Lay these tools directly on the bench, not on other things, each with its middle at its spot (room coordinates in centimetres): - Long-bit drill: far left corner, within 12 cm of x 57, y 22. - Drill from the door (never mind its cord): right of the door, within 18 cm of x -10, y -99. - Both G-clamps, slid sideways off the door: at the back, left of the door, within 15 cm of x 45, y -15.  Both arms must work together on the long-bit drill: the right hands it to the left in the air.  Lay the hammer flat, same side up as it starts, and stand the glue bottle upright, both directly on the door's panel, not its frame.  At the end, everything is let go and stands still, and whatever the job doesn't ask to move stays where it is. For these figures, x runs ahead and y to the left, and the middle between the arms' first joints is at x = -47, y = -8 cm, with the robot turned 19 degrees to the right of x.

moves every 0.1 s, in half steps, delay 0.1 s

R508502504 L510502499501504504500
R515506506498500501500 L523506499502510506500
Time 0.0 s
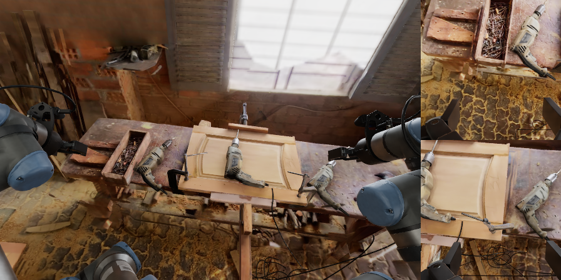C545 R615637374498586550600502501087 L395641375500588547600500502087

R534514512496502499500 L549512496506522513500
R546518516494502500500 L566516494508530516500
R569522527492502501500 L598524490513544525500
R581526532490502501500 L615528490512550530500
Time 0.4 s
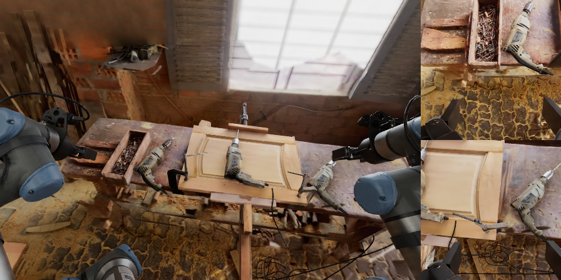C545 R622640376498588548600502500087 L404643375499586551599508488087

R597534537487502500500 L635532488515558533493
R601536537487504500500 L637532487516560535493
R607536540487504500500 L639534486516562535492
R607536540487504500500 L641534486516562535500
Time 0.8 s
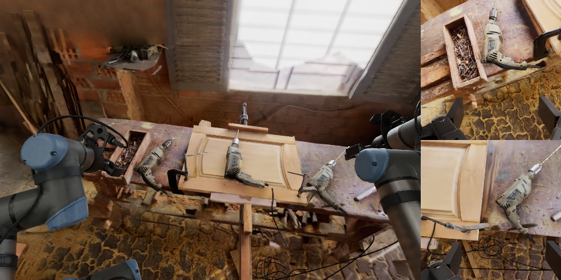C545 R639646382499591541600502498087 L427649372502581558585530456080

R607536540487502500500 L642534487514562535500
R605538540487502500500 L642536487516562535500
R607538540487504500500 L642536487517560537495
R607538540487504500500 L640536488517560537494
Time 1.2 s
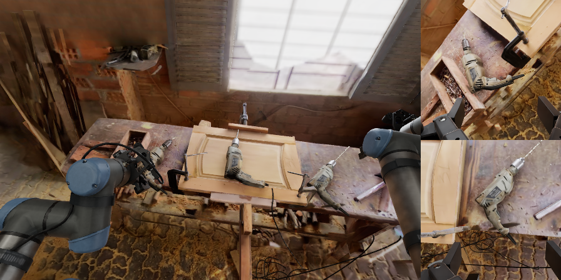C545 R655652388499594534600502496087 L450654370507577564558549435078

R606538538487504500500 L642536489518558540493
R607538540485502501500 L640536490518558540500
R606538538485504501500 L642538489521556542495
R607538540485504501500 L639536493521554542500
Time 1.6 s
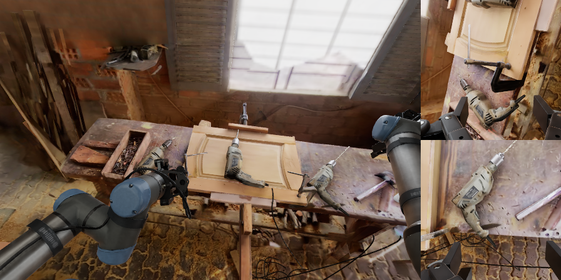C545 R677660396500597525600502494087 L478661368515571569513567427071

R606540538487504500500 L644534493525554542495
R607540540487502500500 L642532496525552542500
R608540537487502500500 L642534496526552544495
R608538539485504501500 L643534498528550543500
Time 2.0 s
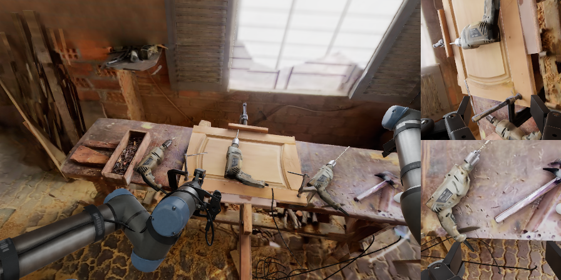C545 R696667403500599517600501492087 L504668367520565573471575441065

R601536535487504500500 L643534498530550545494
R595536535487504500500 L643534498530548545500
R577530528489502499500 L643534498530548545495
R567524523491502499500 L641534498530548545500
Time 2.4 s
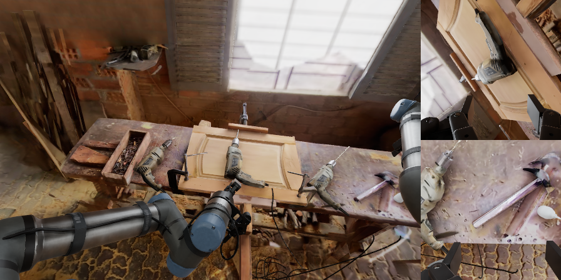C545 R713673410500600509599501489087 L529674366526558577435570469059

R545516514 L642536500530548545495
R533512510496500499500 L640534501530546545500
R515506506 L639536505529544541495
R509502501 L640536507531542540500
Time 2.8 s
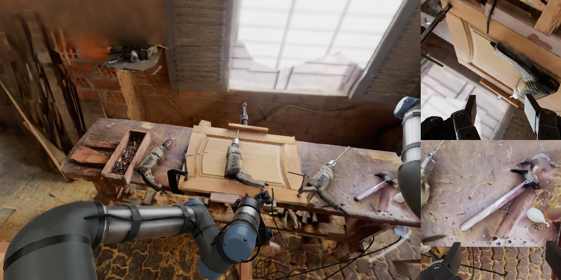C545 R721676413501600506599500489087 L552679366533553578416554499054

L637538517527540537495
L636540521527536535500
L629540536522530528500
L624542546521524524500
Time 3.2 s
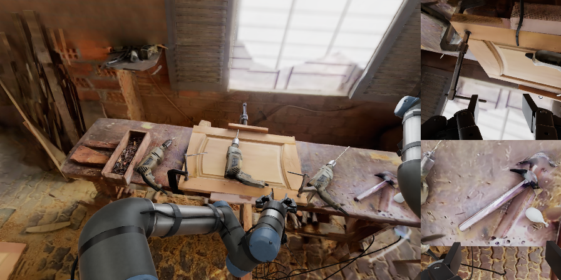C545 R722676413501600505599500489087 L579687370542547578409527532049

L602538552517518518500
L586534549513512513500
L558524535507508508500
L543516526506506504500
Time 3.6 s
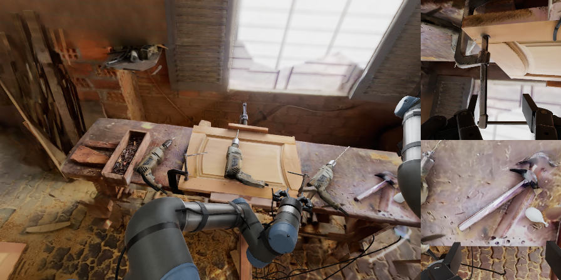C545 R722676413501600505599500489087 L596693377545544577411515543049

L518510511
L508506506
hold
hold
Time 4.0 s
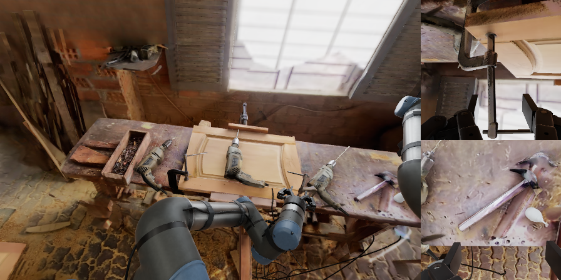C545 R722676413501600505599500489087 L601695380546543577412512546049

L505506509500498500500
L512510515
L526522531500494500491
L535532541498494501491
L542538549498492501487
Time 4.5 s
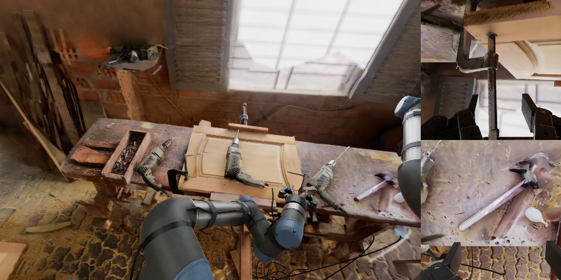C545 R722676413501600505599500489087 L604697383545543578411512544044

L540540550501492502494
L533532540501494502493
L522524528500496500500
L508512512498498501465
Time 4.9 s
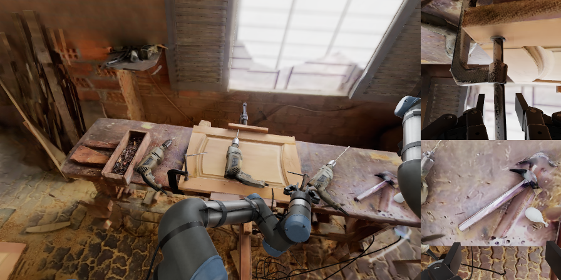C545 R722676413501600505599500489087 L611703391541544580409511541034

L504506505500498500467
L500500500500500500469
L500498500500500500486
L504498499499500498486
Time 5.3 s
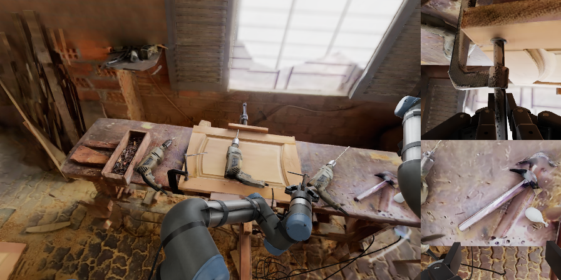C545 R722676413501600505599500489087 L611704393541544580409511540014

L506498498499500498486
L509498497
L511496496
L513496495
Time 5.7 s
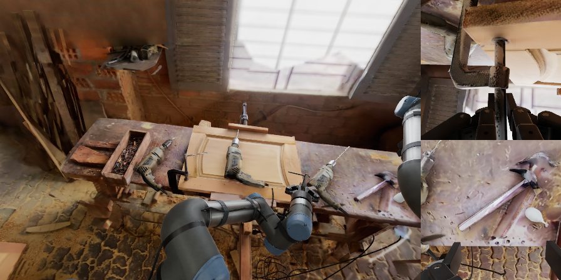C545 R722676413501600505599500489087 L612704393541544580409512540014

L514496493
L516492492
L516490492
L511490496
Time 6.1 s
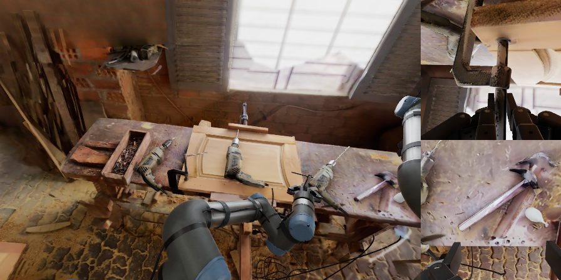C545 R722676413501600505599500489087 L614704392541544580409512540014

L506494498
hold
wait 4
L509496490
L519492483
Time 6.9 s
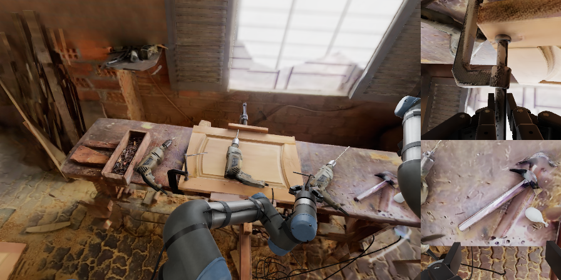C545 R722676413501600505599500489087 L615703392541544580409512540014

L541484467
L555480458501500502490
L555450458499498498490
L544426468496496495490
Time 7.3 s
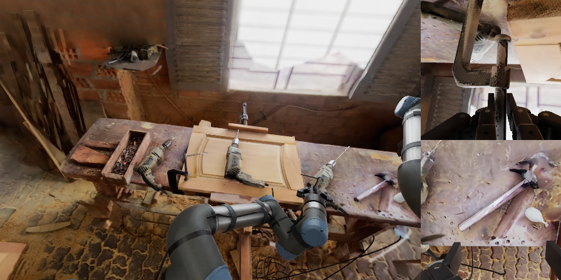C545 R722676413501600505599500489087 L623700386541544580409512540014

L519392487493492486490
L502370499491488480490
L467380522485480469490
L446404540481472464490
